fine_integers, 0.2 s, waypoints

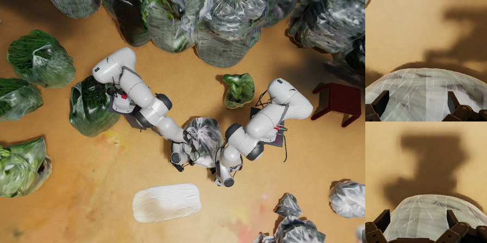R -298 -265 112, 41 14 -90, -49 86 -9, 88. L -290 -26 144, 22 -23 -95, 57 82 -7, 88. Camera -595 -11 1901, 32 5 -95, 20 -98 2
-29808,-26464,11191,-7195,25951,312,8840,-28997,-2644,14391,8339,27280,-2333,8840

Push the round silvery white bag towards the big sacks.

-24540,-24925,11846,-6735,25379,390,8839,-24119,-3573,14312,7513,26715,-1854,8820
